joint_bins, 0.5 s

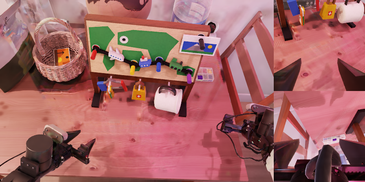R joints -19 71 41 -20 -14 -2, 322 -368 115, 66 3 -75, 14 98 17, 86. L joints -24 52 21 0 14 -6, 259 146 130, 66 -55 -51, -52 -83 22, 64. Camera 0 4 849, 52 -3 -85, -1 -100 3

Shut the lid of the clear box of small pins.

116 105 116 117 120 124 255 128 128 128 128 128 128 189
